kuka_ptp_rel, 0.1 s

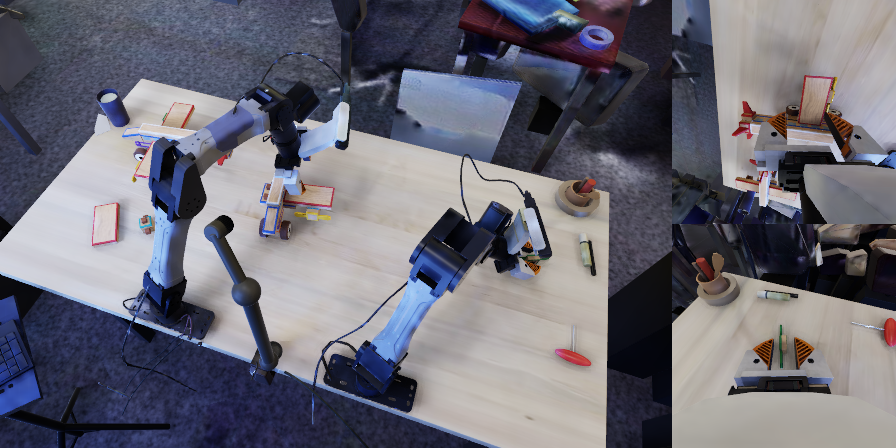R joints -23 122 63 18 37 29, 421 -548 24, 32 -80 -51, -93 -36 -1, 42. L joints -23 117 115 -75 4 54, 403 61 153, 17 -14 -97, -97 -21 -14, 82. Camera -246 -248 1037, 51 17 -85, 32 -95 0

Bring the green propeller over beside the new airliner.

R: PTP_REL {A1 -0.17, A2 -0.11, A3 0.05, A4 -0.33, A5 0.03, A6 1.03}
R: GRIP(41.4)
L: GRIP(83.5)
